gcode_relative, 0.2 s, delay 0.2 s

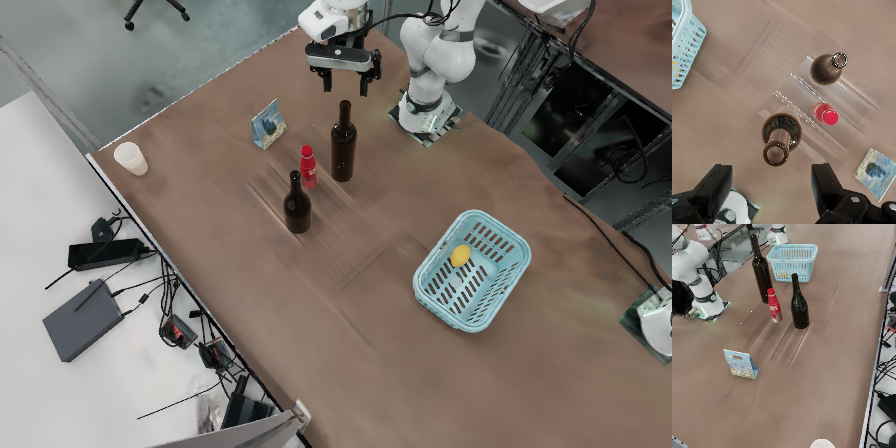R 413 41 513, 2 7 -100, 60 -80 -4, 65. Camera 867 509 1268, -26 -29 -92, -74 67 0

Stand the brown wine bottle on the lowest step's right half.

G91 G1 X0.2 Y-0.6 Z-0.1 A0.3 B0.1 C0.1 S65.0
